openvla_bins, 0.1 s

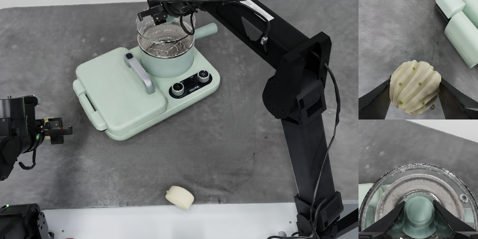R -37 -271 797, -31 -12 94, 89 -38 24, 30. L -323 21 776, -3 -15 99, 100 -6 2, 47. Camera 752, -1 -54 -84

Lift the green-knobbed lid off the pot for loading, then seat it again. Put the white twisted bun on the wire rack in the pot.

128 128 128 129 128 127 22 128 128 128 128 128 128 96
